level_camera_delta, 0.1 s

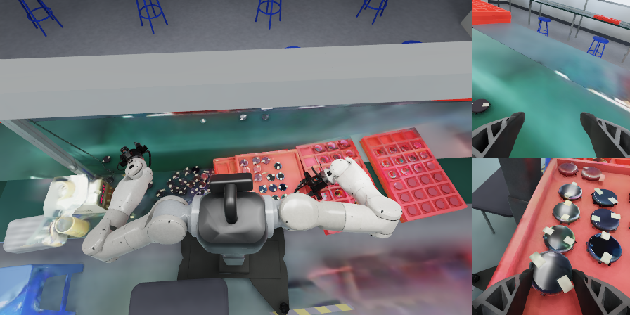R 314 1153 394, -66 70 -25, -35 0 94, 39. L -539 1075 616, -46 42 78, 79 -20 58, 57. Camera 1253, 0 89 46, 100 0 0

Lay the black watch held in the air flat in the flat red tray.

R500500500500500500461 L484558457486478493501
